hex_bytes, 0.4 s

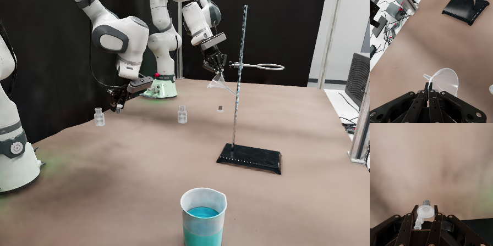R -273 295 952, -35 91 22, -52 0 -85, 39. L 174 206 1173, 44 88 -16, -86 36 -36, 3. Camera 430, 0 36 93, 100 0 0

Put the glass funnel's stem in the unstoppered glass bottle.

C46963652800800800FFF75F97E6C55DB7534FDFFF
